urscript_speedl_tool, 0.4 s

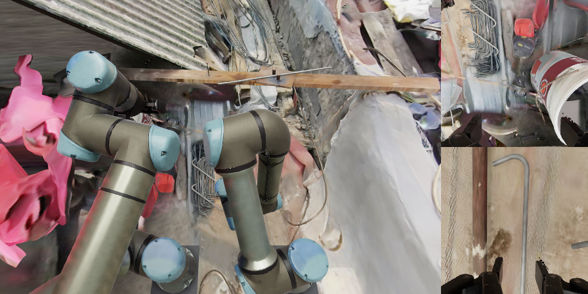R 78 1113 452, 23 95 22, -95 26 -16, 40. L -242 535 499, -2 87 49, -100 -2 -1, 88. Camera 1050, -1 82 57, 100 1 0

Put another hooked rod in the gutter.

speedl(in_tool([-0.066, 0.100, -0.035, -0.17, -0.04, -0.47]), a=5) # right
rq_move(139) # right
speedl(in_tool([0.000, 0.000, 0.000, 0.00, 0.00, 0.00]), a=5) # left
rq_move(0) # left
